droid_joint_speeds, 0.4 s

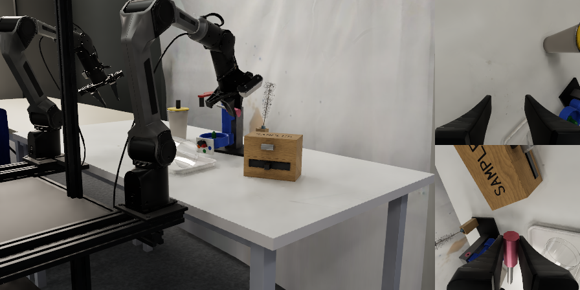R joints 6 84 -63 11 44 98, 351 -190 190, 46 21 -86, -89 8 -45, 18. L joints 18 63 -45 -15 52 -37, 250 348 180, 45 -1 -89, 80 -43 41, 44. Camera -523 -1103 349, 65 73 -20, 75 -66 0

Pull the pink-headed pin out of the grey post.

[-0.02, 0.06, 0.25, 0.04, 0.12, 0.02, 1.00, 0.00, 0.00, 0.00, 0.00, 0.00, 0.00, 0.55]
